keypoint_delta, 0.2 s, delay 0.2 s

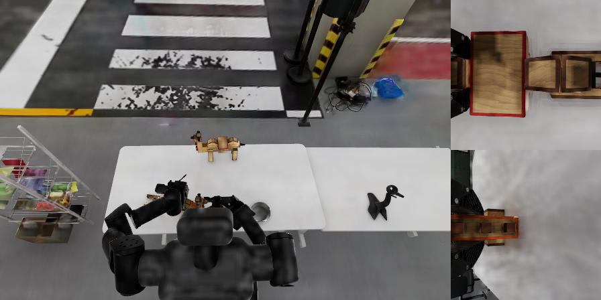R -127 1366 473, -83 54 12, -14 0 -99, 31. L -220 1375 486, 0 100 0, 15 0 99, 31. Camera 1429, 1 85 53, 100 -2 0

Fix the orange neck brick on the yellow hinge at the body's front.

R502500501502498516498498484 L500500501503500516498500483
